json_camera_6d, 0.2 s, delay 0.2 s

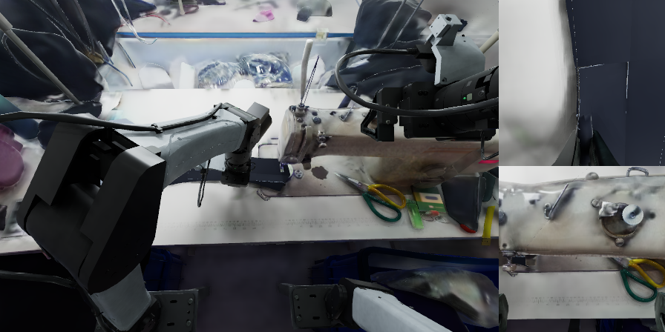R 236 -65 329, -4 2 100, 100 -1 4, 98. L -36 35 584, -7 44 90, 11 -89 44, 9. Camera 561, 2 -47 -88
{"right": {"position": [0.236, -0.065, 0.329], "rotation": [-0.009, -1.000, 0.019, 0.999, -0.008, 0.042], "gripper": 0.098}, "left": {"position": [-0.036, 0.035, 0.584], "rotation": [-0.991, -0.134, -0.011, 0.115, -0.889, 0.443], "gripper": 0.009}}

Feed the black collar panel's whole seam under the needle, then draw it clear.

{"right": {"position": [0.236, -0.065, 0.329], "rotation": [-0.009, -1.000, 0.019, 0.999, -0.008, 0.042], "gripper": 0.098}, "left": {"position": [-0.028, 0.014, 0.603], "rotation": [-0.994, -0.099, -0.040, 0.066, -0.860, 0.506], "gripper": 0.003}}
